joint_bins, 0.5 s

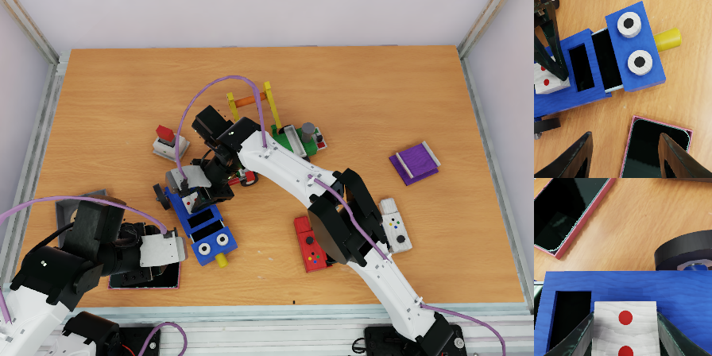R joints 44 145 126 -57 -44 -66, 292 155 60, -37 61 -70, 88 47 -6, 36. L joints -19 49 36 -50 19 58, 173 190 120, 29 -45 -84, -95 -20 -23, 43. Camera 0 -3 863, 40 -1 -92, -1 -100 1

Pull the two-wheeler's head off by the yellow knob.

128 128 126 130 128 128 57 57 162 146 125 89 120 117
